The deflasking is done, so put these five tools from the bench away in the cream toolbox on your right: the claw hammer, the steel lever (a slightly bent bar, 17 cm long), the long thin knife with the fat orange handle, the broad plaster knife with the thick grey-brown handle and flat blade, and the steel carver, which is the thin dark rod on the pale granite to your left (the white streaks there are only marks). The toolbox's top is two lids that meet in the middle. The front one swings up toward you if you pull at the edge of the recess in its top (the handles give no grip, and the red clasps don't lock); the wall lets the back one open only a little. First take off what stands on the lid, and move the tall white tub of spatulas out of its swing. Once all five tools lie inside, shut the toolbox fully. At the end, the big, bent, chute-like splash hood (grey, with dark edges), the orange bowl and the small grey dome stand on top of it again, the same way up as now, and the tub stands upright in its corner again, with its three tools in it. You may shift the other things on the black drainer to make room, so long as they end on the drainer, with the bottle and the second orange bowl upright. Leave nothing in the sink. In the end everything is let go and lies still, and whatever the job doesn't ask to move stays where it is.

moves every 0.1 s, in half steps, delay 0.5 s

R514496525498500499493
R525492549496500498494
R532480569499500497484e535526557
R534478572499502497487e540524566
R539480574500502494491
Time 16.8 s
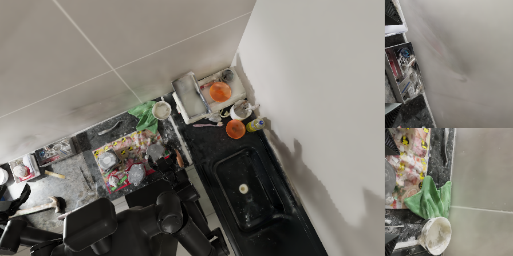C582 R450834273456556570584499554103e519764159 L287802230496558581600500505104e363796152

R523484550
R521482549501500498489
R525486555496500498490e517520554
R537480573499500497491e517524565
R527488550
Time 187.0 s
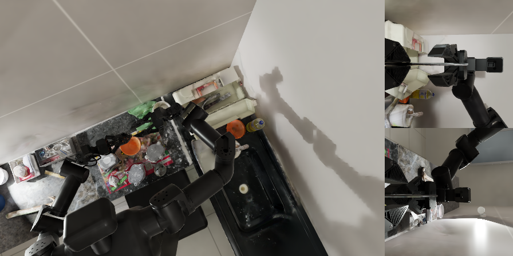C582 R426792288411521459459500591031e533749253 L422804286591500542542500409005e340787179

R485502494
R485502494
R490500498499500502469
R494498500499500502469
R499500502500500500478
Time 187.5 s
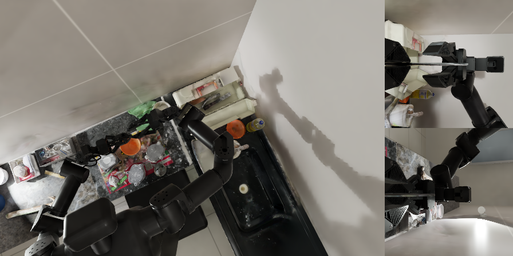C582 R422793286411521459459500591031e532751254 L422804286591500542542500409005e340787179

R500500500500500500495
R500500500500500500495
R500500500500500500495
hold
hold
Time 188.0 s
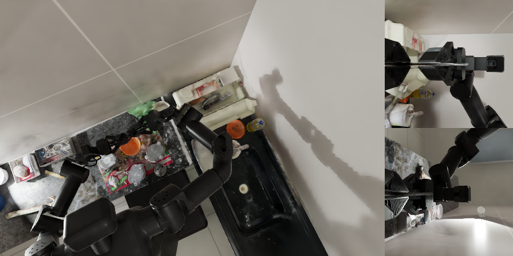C582 R420793285411520459459500591005e531751254 L422804286591500541541500409005e340787179

hold
hold
L499500502500500500540
L499500502500500500540
L500498500500500500540
L500498500500500500530
L498500499500500500518
L498500499500500500509
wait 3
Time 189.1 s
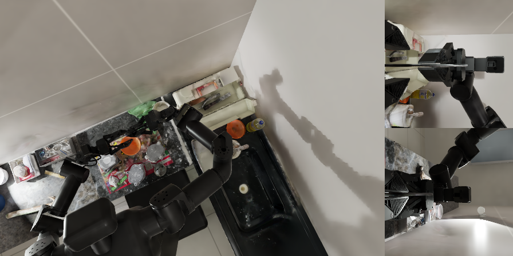C582 R420794285411520459458500591005e531751254 L422804286591500542542500409046e340787179

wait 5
R527500513
R552500525
R568512534505502489495
R567520531508502480495
R544512520508500486495
R539514520512502481495
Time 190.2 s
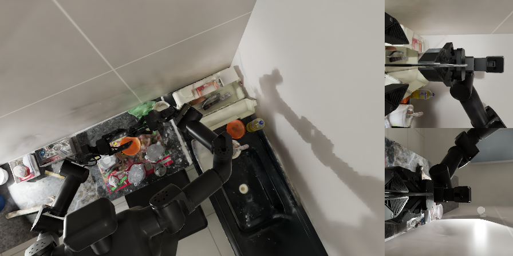C582 R420793285411520459458500591006e531751254 L422804286591500542542500409059e340787179

R549526522516502470495
R554524531518502466495
R553522530518502466495
R553522530520504467495
R553522530520504467495
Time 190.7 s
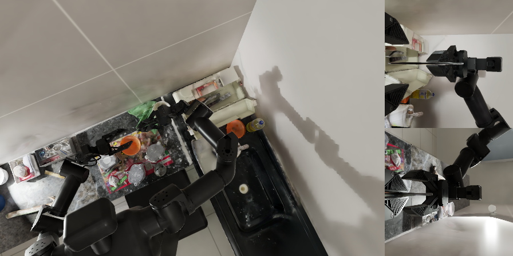C582 R434796292413531462459499591006e535746253 L422804286591500542542500409059e340787179

R551522529520502467495
R551520529520502467495
R551520529520502467495
R553522530521502465495
R551522529520502467495
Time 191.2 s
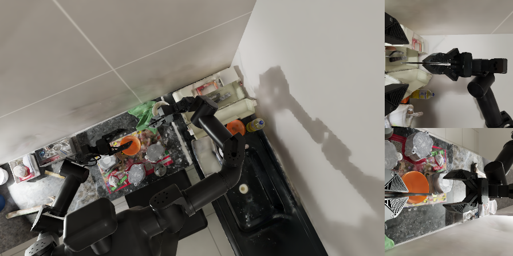C582 R448803299426561471461497592006e540736251 L422804286591500542542500409059e340787179

R551520529520502467495
R554524531518502466495
R554524531518502466495
R533514515510502480495
R530516510509500484495
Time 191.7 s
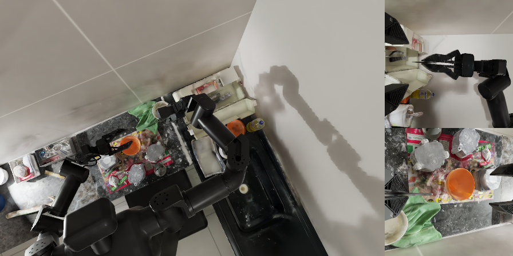C582 R462810307449585485462493592006e542730249 L422804286591500542542500409059e340787179

R551526523512502475495
R546526519511502479495
R543528515508500481495
R556532521508500480495
R562536523509502478495
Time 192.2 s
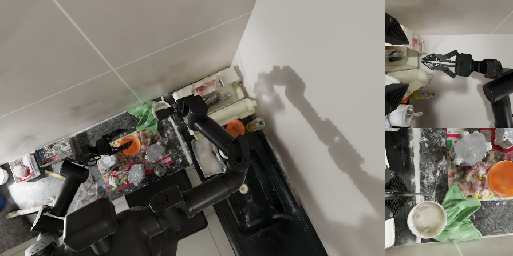C582 R475815314472596499461490592006e543729249 L422804286591500542542500409059e340787179

R541524510505502487495
R539526509502502490495
R554530522505502487495
R565538526507502483495
R542528515505502489495
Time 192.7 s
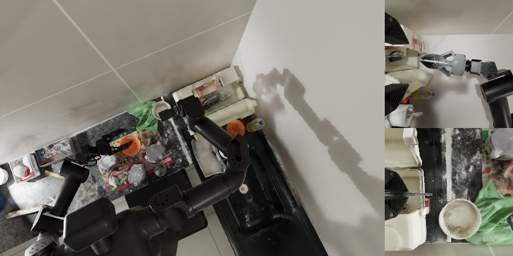C582 R488821321491599510460487591006e542730249 L422804286591500542542500409059e340787179

R539532511504502491495
R548538520507500488495
R555544520505502487495
R542556515502502490495e490540503
R530568512501500492495e486550503
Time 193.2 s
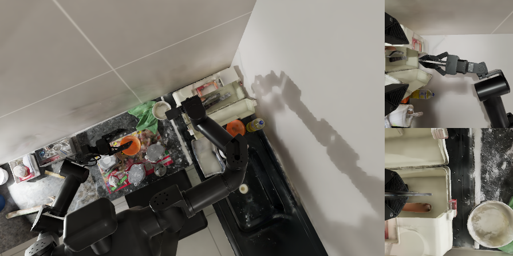C582 R500827326502599516460487591006e542732249 L422804286591500542542500409059e340787179

R522568500
R511568500
R507570505
R502580496
R503554497
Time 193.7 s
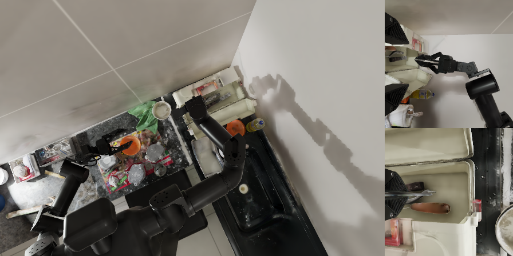C582 R510837332511597521459485590006e540737250 L422804286591500542542500409059e340787179

R502554496
R501560503
R499562497
R503550499
R502530501
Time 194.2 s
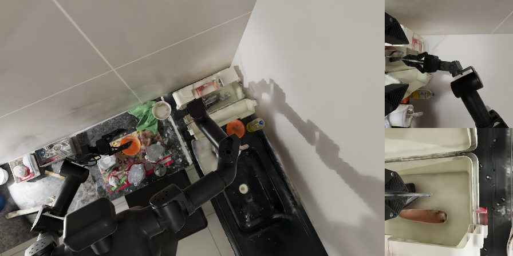C582 R511853333512597521459486590006e535747252 L422804286591500542542500409059e340787179

R501524503
R500524504
R500524500
R500520500
R501516503
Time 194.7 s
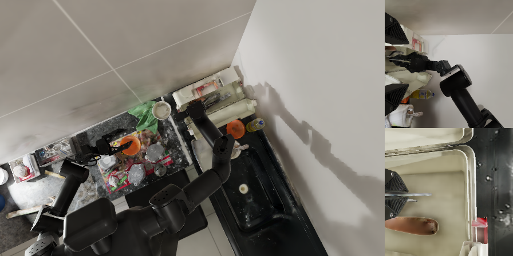C582 R511866333512597520459486590006e530755253 L422804286591500542542500409059e340787179

R501516503
R501516503
R500516500
R502510501
R501504503
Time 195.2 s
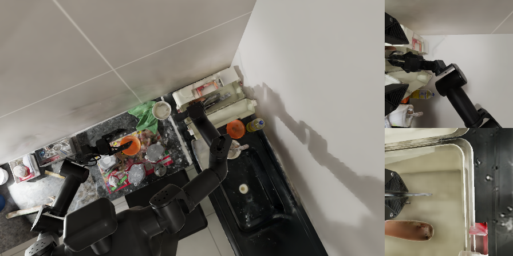C582 R511871333512597520459486590006e527758254 L422804286591500542542500409059e340787179

hold
hold
hold
hold
hold
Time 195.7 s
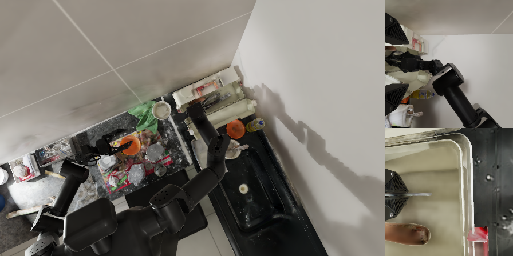C582 R511874334512597520459487590006e525760255 L422804286591500542542500409059e340787179

hold
R500500500503500499514
R500500500503500499513
R498502495500500500511
R502502496498500499505
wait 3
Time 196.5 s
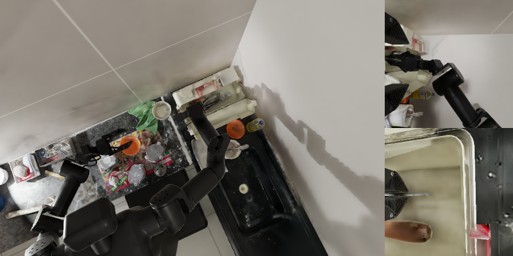C582 R511873334513597521459486590010e525760255 L422804286591500542542500409059e340787179

R499472497
R498442495
R496410494
R496394490
R495386491
